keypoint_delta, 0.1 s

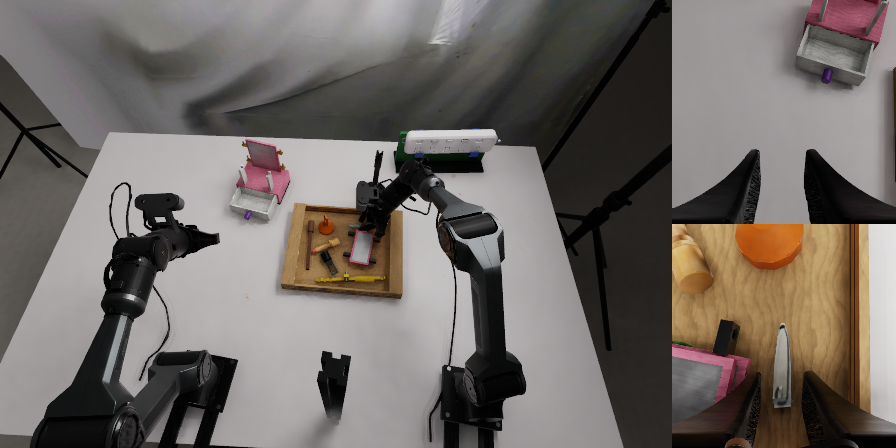R 78 907 536, -50 86 -9, 3 12 99, 24. L -312 704 390, -3 78 62, 100 0 5, 25. Camera 930, 0 86 51, 100 0 0

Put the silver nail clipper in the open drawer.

R500497500501502523499496476 L500500500495500500504500500
